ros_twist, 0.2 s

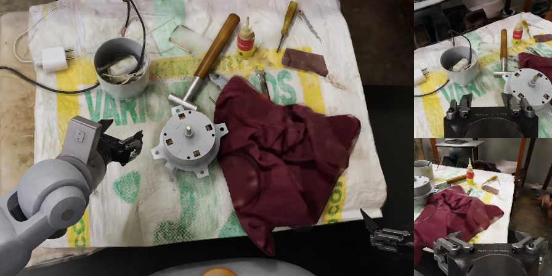R 304 -314 113, 78 25 -57, 30 -95 0, 102. L 488 137 127, 57 -29 -76, -47 -88 -1, 57. Camera 102 32 1175, 32 -4 -95, -12 -99 0

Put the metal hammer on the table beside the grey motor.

right_twist: {linear: {x: 0.000, y: 0.000, z: 0.000}, angular: {x: 0.00, y: 0.00, z: 0.00}}
right_gripper: {position: 0.102}
left_twist: {linear: {x: 0.080, y: -0.107, z: -0.001}, angular: {x: 0.04, y: 0.14, z: -0.08}}
left_gripper: {position: 0.052}
